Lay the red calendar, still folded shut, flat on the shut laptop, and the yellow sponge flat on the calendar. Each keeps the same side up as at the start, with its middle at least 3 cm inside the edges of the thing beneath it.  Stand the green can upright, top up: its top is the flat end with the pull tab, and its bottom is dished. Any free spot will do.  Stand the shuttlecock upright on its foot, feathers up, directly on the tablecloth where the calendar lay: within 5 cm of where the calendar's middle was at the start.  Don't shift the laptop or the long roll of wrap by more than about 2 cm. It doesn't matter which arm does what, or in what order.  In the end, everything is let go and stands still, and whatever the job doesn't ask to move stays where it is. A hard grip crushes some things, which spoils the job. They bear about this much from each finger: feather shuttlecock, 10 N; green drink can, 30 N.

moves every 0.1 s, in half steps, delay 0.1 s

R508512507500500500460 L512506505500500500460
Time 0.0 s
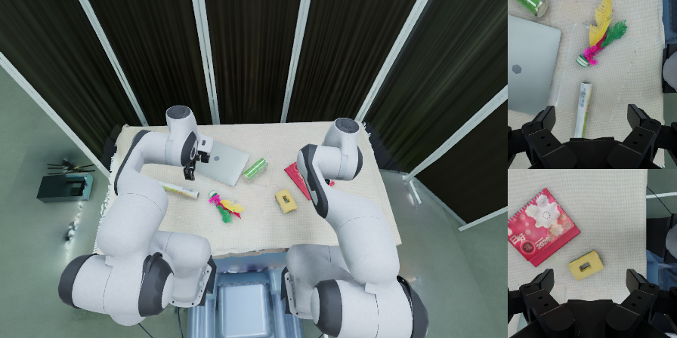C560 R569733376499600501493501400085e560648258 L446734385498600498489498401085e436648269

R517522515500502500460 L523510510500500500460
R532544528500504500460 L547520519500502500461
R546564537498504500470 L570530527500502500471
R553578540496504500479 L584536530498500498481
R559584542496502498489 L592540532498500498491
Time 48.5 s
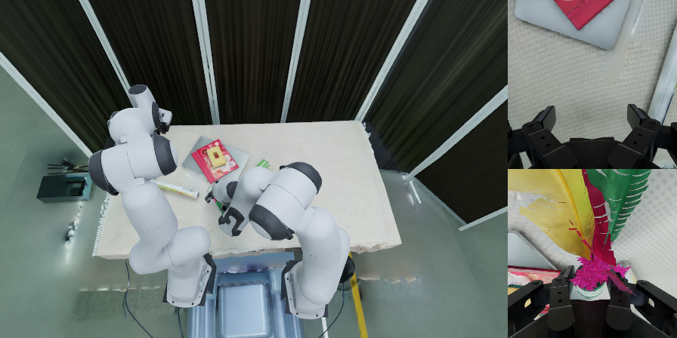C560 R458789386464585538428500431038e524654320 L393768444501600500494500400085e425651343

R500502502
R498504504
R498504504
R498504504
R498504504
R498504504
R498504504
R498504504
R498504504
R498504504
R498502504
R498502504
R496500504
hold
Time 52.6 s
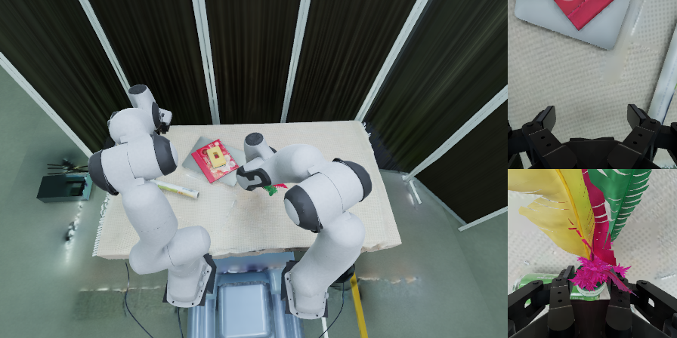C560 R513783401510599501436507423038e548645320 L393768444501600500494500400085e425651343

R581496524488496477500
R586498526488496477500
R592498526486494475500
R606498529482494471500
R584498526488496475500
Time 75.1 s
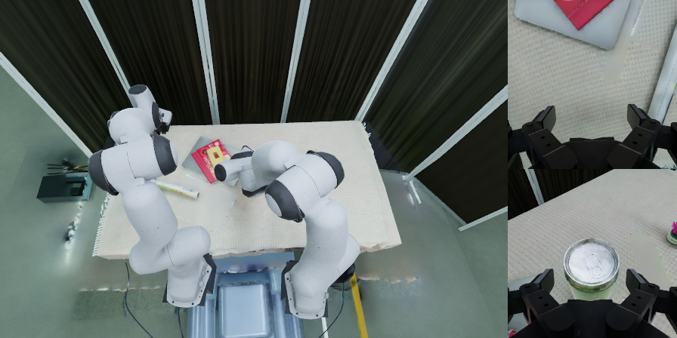C560 R514780426549565557575501434085e536653330 L393768444501600500494500400085e425651343

R498496494
R495490490
R486470477
R476450466
R469424454
R466406444
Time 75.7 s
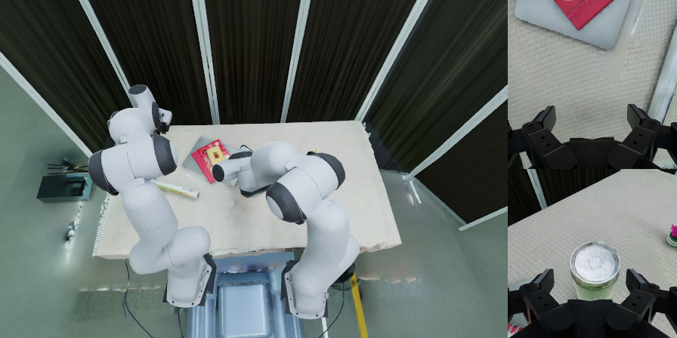C560 R512776425549564559576502435085e537651327 L393768444501600500494500400085e425651343

R468388440494500502500
R472378440492500501500
R478376444492500501500
R483380449492500499500
R491408457494500500500
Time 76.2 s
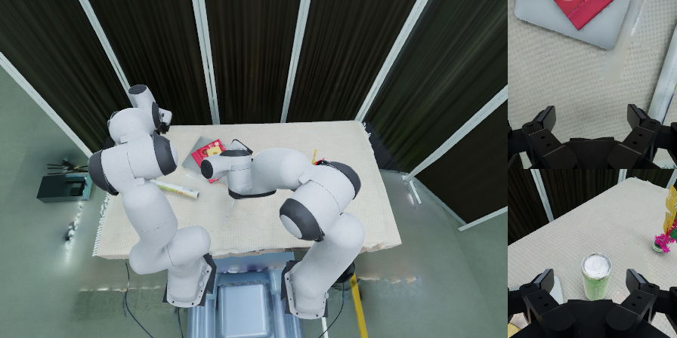C560 R504755417549564559575502434085e544645315 L393768444501600500494500400085e425651343

R495436464492500499500
R500472474492500501500
R503496480492500501500
R505508484492500499500
R505512486492500499500
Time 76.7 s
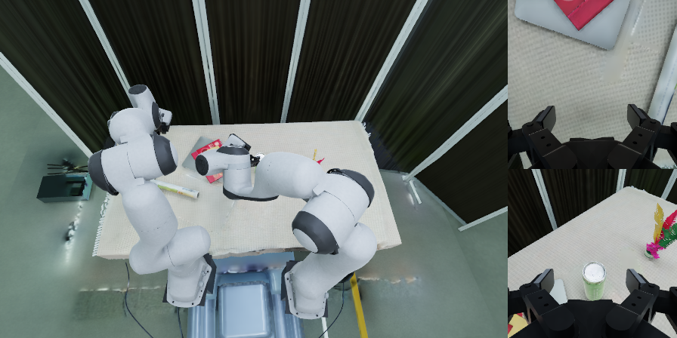C560 R503743414549564559576502435085e549642308 L393768444501600500494500400085e425651343

R503510488492500499500
R501508488492500499500
R501506492494500502500
R500504494
hold
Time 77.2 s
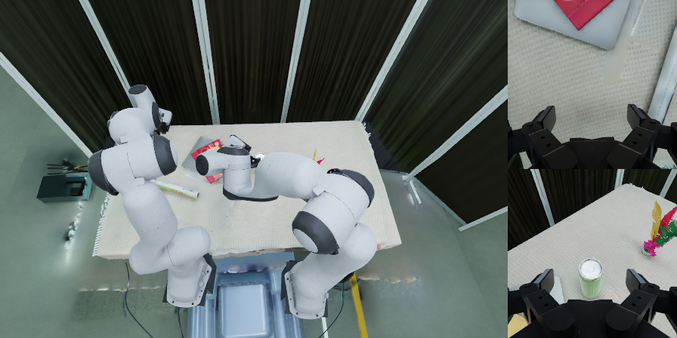C560 R503744413549565557576500435085e549642308 L393768444501600500494500400085e425651343

hold
hold
hold
hold
hold
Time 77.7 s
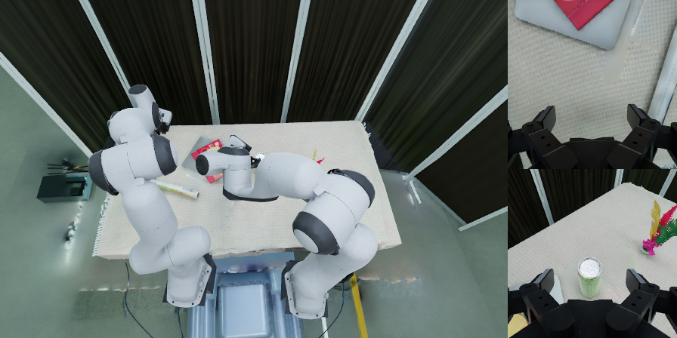C560 R503744412549566557576500435085e549642308 L393768444501600500494500400085e425651343

hold
hold
hold
hold
hold
hold
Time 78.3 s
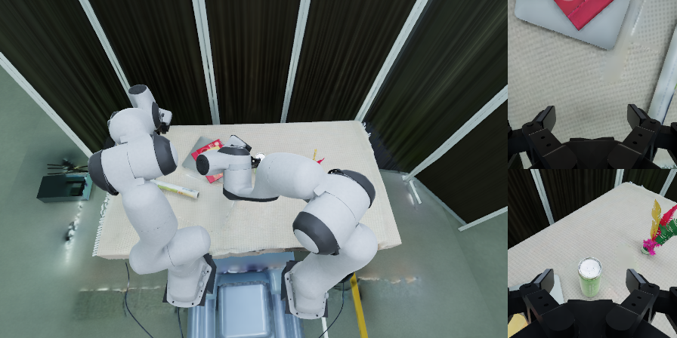C560 R503744412549566557576500435085e549642308 L393768444501600500494500400085e425651343

hold
hold
hold
hold
hold
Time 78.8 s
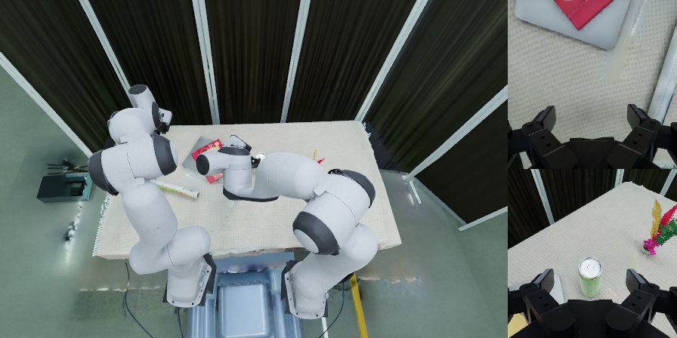C560 R503744412549566557576500435085e549642308 L393768444501600500494500400085e425651343

hold
hold
hold
hold
hold
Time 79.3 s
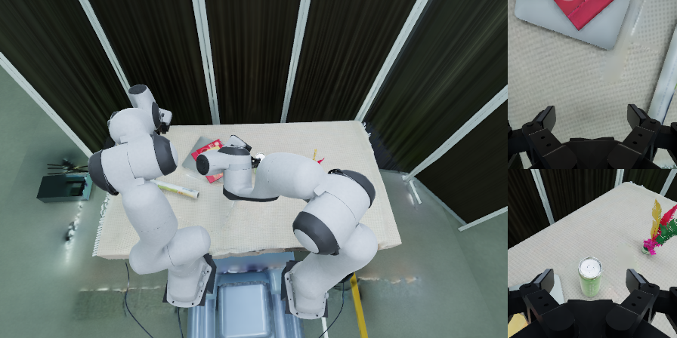C560 R503744412549566557576500435085e549642308 L393768444501600500494500400085e425651343

done
